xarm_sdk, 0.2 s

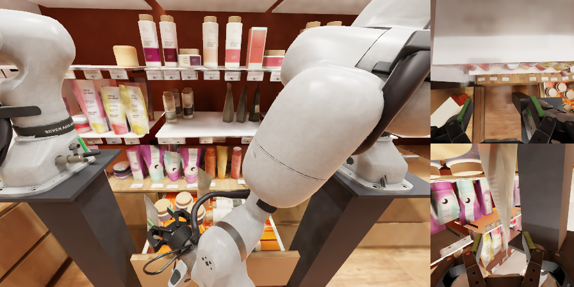R -75 173 387, 68 73 -9, -72 69 9, 68. L 137 683 956, 49 -1 -87, 1 -100 2, 91. Camera -427 -3 851, 89 -3 -46, -2 -100 1
right.set_servo_cartesian([-75.4, 172.9, 387.0, 133.3, 82.6, 179.9])
right.set_gripper_position(638)
left.set_servo_cartesian([136.5, 682.9, 956.5, 178.7, -29.1, 1.5])
left.set_gripper_position(850)

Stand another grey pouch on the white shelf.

right.set_servo_cartesian([-67.7, 188.5, 380.8, 129.9, 82.5, 176.8])
right.set_gripper_position(634)
